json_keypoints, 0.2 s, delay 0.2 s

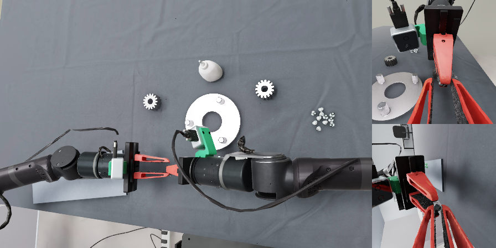R 249 64 109, 0 93 -37, 0 -37 -93, 8. L 254 85 106, 0 -99 -14, -100 0 0, 21. Camera 298 -197 703, 8 36 -93, 3 -93 -36
{"right": {"points": [248.5, -47.7, 153.2, 248.9, 69.0, 122.2, 248.9, 58.8, 96.2]}, "left": {"points": [254.0, 204.1, 123.5, 233.6, 85.3, 106.3, 274.7, 85.3, 106.3]}}

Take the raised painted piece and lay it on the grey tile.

{"right": {"points": [247.1, -46.5, 153.8, 247.6, 68.8, 119.1, 247.6, 61.5, 100.5]}, "left": {"points": [251.1, 200.6, 124.9, 241.3, 81.9, 107.6, 261.3, 81.9, 107.5]}}
